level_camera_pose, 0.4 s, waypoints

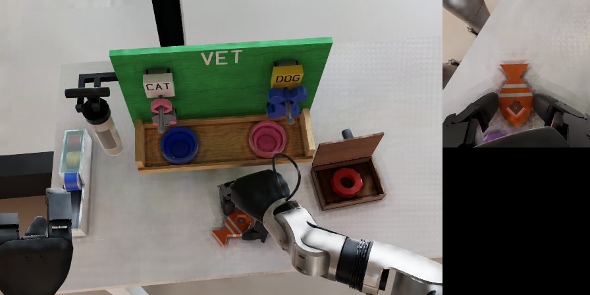R 30 765 230, -28 94 -21, -60 0 80, 37, tips -12 60 129, -14 106 127, -47 42 59. L -231 591 197, -24 43 87, 47 -73 49, 46, tips 9 56 126, 10 110 133, 45 42 55. Camera 776, 0 90 44, 100 0 0
R507691307472594479440500580037t500500500i500500500m500500500 L442648299476543587547427549046t500500500i500500500m500500500

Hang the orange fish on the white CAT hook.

R501677309494599508423490563017 L442648299476543587547427549052t500501500i500499500
